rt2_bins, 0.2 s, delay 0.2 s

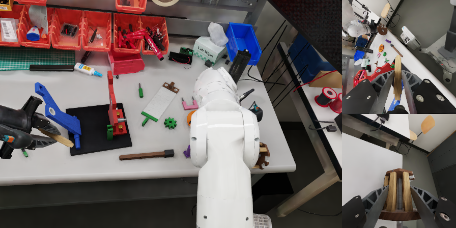R 469 -428 78, -16 -67 -72, -91 -18 37, 46. L 362 160 219, 26 -65 -71, -67 41 -62, 14. Camera -15 -8 858, 60 -15 -79, 0 -98 18

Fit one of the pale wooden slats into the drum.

0 125 134 140 128 121 124 255 130 129 131 123 138 143 255
